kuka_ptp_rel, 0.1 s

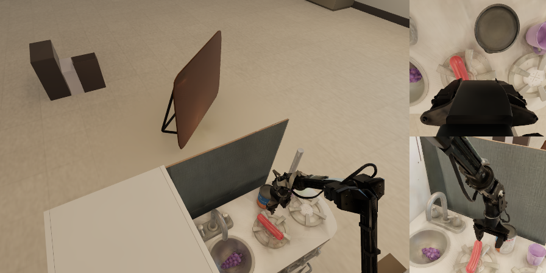R joints -10 33 18 -1 41 -10, 327 -59 106, -3 -3 -100, 2 -100 3, 46. Camera 49 362 891, 63 -32 -71, -45 -89 0

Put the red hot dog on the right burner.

PTP_REL {A1 0.40, A2 0.52, A3 0.82, A4 0.42, A5 -1.53, A6 -1.58}
GRIP(46.1)
